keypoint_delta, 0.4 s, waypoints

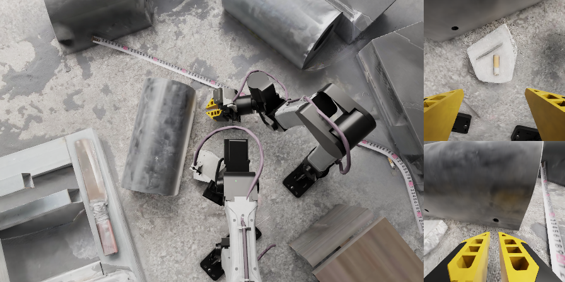R -5 930 217, -94 33 -6, -4 7 100, 11. L 29 896 22, -17 98 11, 49 -1 87, 93. Camera 981, 0 99 13, 100 0 0

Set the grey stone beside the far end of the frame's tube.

R503514523496475487491472477 L503507500488501504494497490
